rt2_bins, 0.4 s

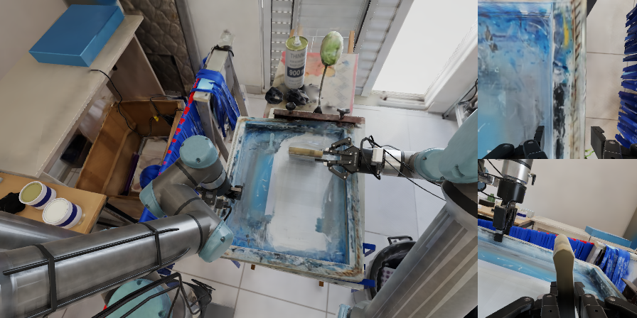R 520 -38 75, 5 99 -16, 94 1 35, 22. L 341 236 29, 7 1 -100, -8 100 0, 57. Camera 58 16 775, 49 24 -84, 25 -96 -13

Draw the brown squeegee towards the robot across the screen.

0 118 128 128 128 128 128 255 128 128 128 128 128 128 91
